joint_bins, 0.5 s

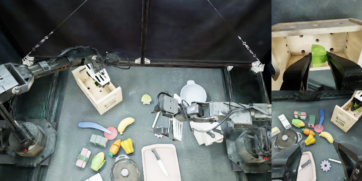R joints -6 -18 32 3 20 -3, 32 -34 250, 5 81 -58, 100 -7 -1, 58. L joints 44 10 15 0 63 5, 263 199 92, 0 -2 -100, -78 -62 1, 25. Camera -238 18 1021, 45 1 -89, 3 -100 0

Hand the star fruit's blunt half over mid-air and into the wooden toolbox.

128 128 128 128 128 128 254 128 141 138 128 105 128 0
